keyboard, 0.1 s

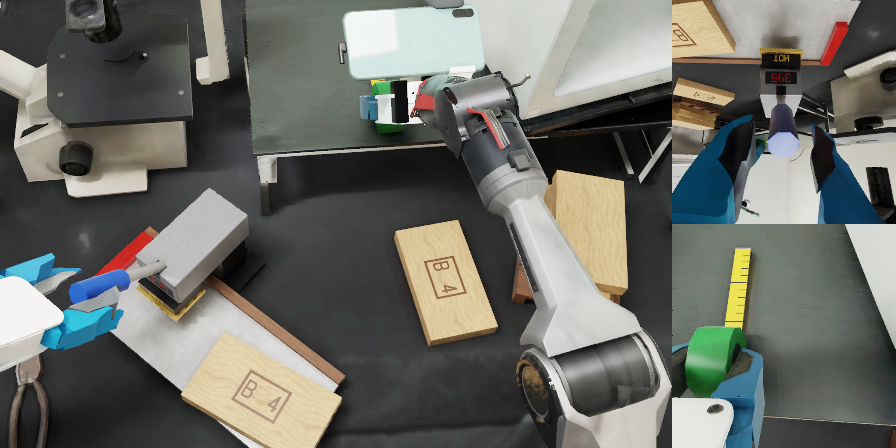R 110 741 628, -12 71 69, 99 0 17, 31. L -214 713 345, 43 67 61, -81 0 58, 40. Camera 918, 5 85 52, 100 -6 0

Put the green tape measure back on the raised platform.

R> x6 L> z2
